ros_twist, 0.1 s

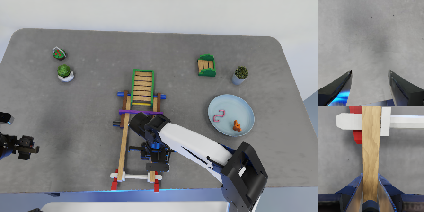R 226 -43 43, -10 0 -100, 4 100 0, 16. L 219 340 197, 41 -7 -91, -14 -99 1, 47. Camera 3 -1 842, 48 -7 -88, -1 -100 8

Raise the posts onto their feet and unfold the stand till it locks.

right_twist: {linear: {x: -0.010, y: 0.087, z: 0.060}, angular: {x: 0.03, y: 0.24, z: -0.62}}
right_gripper: {position: 0.000}
left_twist: {linear: {x: 0.000, y: 0.000, z: 0.000}, angular: {x: 0.00, y: 0.00, z: 0.00}}
left_gripper: {position: 0.048}
